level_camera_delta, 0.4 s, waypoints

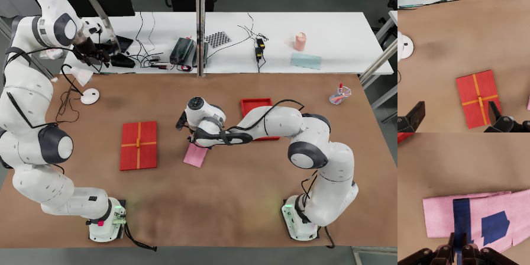R -15 1105 516, -1 100 0, 39 0 92, 12. L -475 766 741, 6 100 8, 99 -4 -14, 87. Camera 1271, 0 89 45, 100 0 0

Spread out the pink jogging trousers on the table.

R507371451499497500488
